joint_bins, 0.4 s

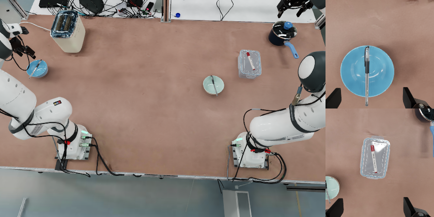R joints 1 0 -8 -92 -2 89 -11, 539 -600 460, -4 -4 -100, 7 -100 3, 89. L joints 35 11 0 -121 0 131 47, 456 862 172, 0 -2 -100, -20 -98 2, 89. Camera -249 -24 1133, 38 2 -93, 5 -100 0

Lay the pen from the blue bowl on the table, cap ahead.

128 128 128 128 128 128 128 255 137 131 126 123 130 136 137 255
